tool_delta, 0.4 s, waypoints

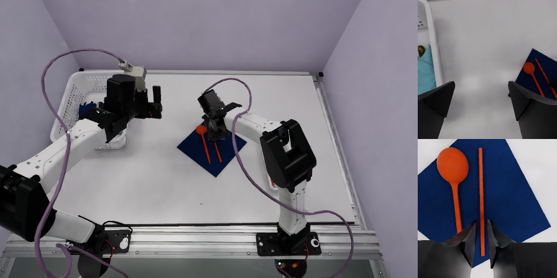R 35 831 517, -10 90 43, 97 -1 25, 14. L -198 664 541, 17 51 84, 99 -7 -15, 86. Camera 869, 1 85 52, 100 -1 0

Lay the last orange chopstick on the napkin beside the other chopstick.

R498570431504501510499 L500500500500500500500
